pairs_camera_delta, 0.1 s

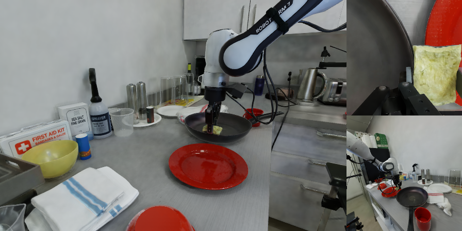R 151 49 681, 0 94 34, -47 30 -83, 46. Camera 363, -1 -95 -32

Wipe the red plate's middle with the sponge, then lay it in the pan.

position x=+17 y=-17 z=+32 rotation rx=-0.5 ry=+0.6 rz=-1.1 grip=-39
